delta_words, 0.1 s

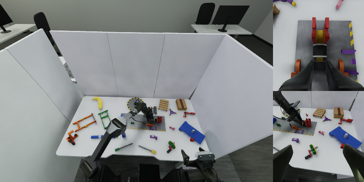R 316 699 181, -9 52 85, 99 0 11, 100. L 142 903 496, 49 87 -4, -9 0 -100, 22. Camera 944, 0 73 68, 100 0 0

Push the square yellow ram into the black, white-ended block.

L right 7 down 1 near 2 tipaway 0 close 13
